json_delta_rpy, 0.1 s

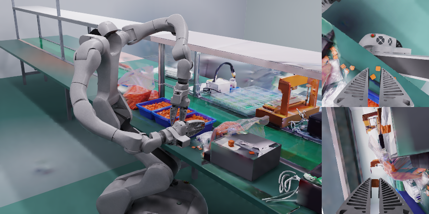R 565 -111 195, 58 81 3, -12 12 -99, 21. L 404 -17 132, -10 -8 -99, -99 -2 10, 32. Camera 908 -1672 869, -32 88 -34, 94 34 0

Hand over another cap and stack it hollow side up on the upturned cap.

{"right": {"position": {"x": 21.4, "y": -5.0, "z": 2.3}, "rotation": {"roll": -9.1, "pitch": -2.6, "yaw": 2.4}, "grip": 0.16}, "left": {"position": {"x": -4.2, "y": 7.2, "z": -26.4}, "rotation": {"roll": 2.0, "pitch": -2.5, "yaw": -1.6}}}
